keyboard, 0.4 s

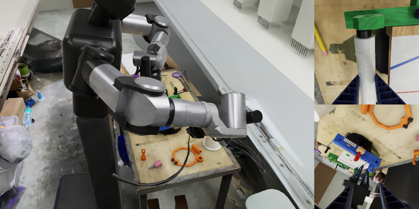R 126 688 752, -24 74 63, -63 37 -68, 40. L -20 814 972, 4 100 0, 96 -4 27, 24. Camera 905, 0 62 79, 100 0 0

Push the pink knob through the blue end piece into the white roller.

R> a36 f52 s3 k9 q21 l6 L> x24
